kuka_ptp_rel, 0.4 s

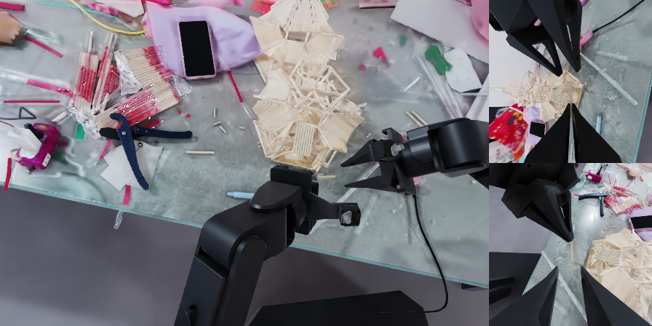R joints -42 8 53 -98 -45 29 68, 362 134 172, 10 71 -69, 99 1 15, 34. L joints 7 -42 -1 121 0 -65 -18, 360 202 162, 56 -61 -56, -71 0 -70, 3. Camera 152 368 699, 42 -9 -90, -10 -99 5

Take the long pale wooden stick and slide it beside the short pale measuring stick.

R: PTP_REL {A1 -0.17, A2 -2.94, A3 1.40, A4 3.69, A5 2.58, A6 -0.31, A7 -1.92}
R: GRIP(35.3)
L: PTP_REL {A1 -0.21, A2 0.26, A3 -0.07, A4 0.17, A5 -0.17, A6 0.19, A7 -0.11}
L: GRIP(0.0)
